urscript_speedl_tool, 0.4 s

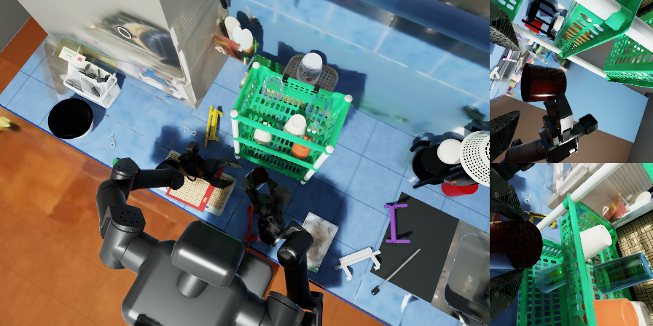R 54 1187 282, -13 52 85, 91 40 -10, 68. L -18 1244 295, 89 -35 -27, -41 -41 -81, 83. Camera 1435, 0 96 27, 100 0 0

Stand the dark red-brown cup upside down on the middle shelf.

speedl(in_tool([0.146, 0.003, -0.079, -0.71, 0.41, -0.38]), a=5) # right
rq_move(180) # right
speedl(in_tool([0.044, -0.115, -0.148, 0.88, -0.05, -0.30]), a=5) # left
rq_move(169) # left
